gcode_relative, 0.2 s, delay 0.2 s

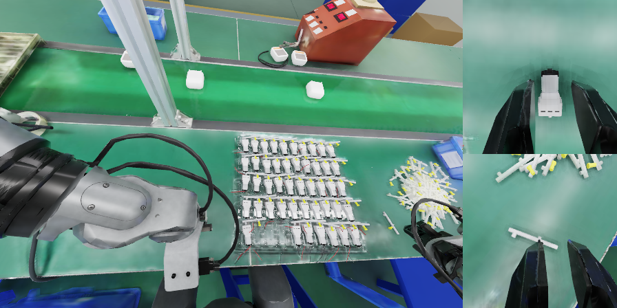R 109 -460 27, 31 -54 -78, -82 -56 6, 19. L 153 61 18, -9 0 -100, -3 100 0, 29. Camera 153 1 377, 44 -8 -89, -5 -100 7

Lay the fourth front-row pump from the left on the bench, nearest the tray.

T1 G91 G1 X0.8 Y0.7 Z-0.6 A0.6 B-0.4 C1.6 S18.2
T2 G91 G1 X0.0 Y0.0 Z0.0 A0.0 B0.0 C0.0 S29.8
